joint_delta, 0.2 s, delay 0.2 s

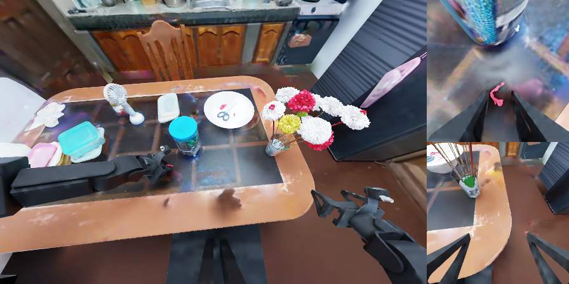R joints 53 15 -33 -127 -33 15 31, 270 -363 101, 79 0 -62, 0 -100 0, 99. L joints 38 -65 -94 117 53 18 -31, 381 234 17, 31 -32 -90, -72 -69 0, 41. Torso joints 68. Base. Camera 216 27 533, 50 0 -87, 1 -100 0

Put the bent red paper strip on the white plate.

L498503499494499500503498 B500500500
